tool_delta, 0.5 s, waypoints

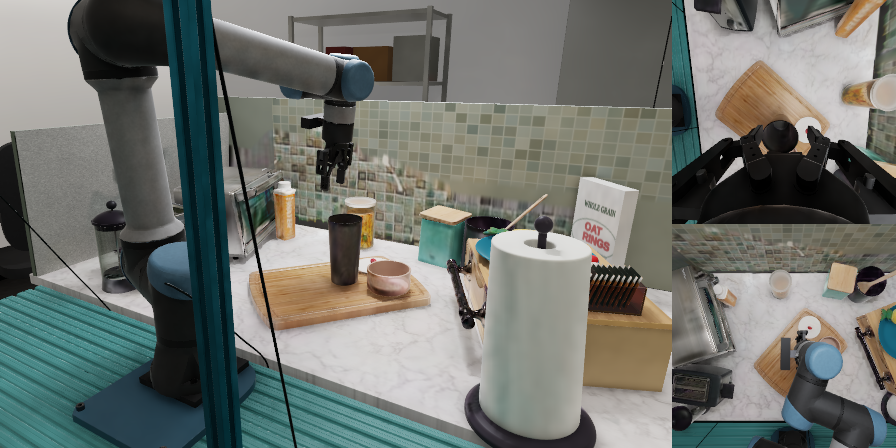R -7 249 1144, -9 99 10, 51 -5 86, 68. Camera 527, 0 30 95, 100 0 0

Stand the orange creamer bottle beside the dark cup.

R607645510506523483501
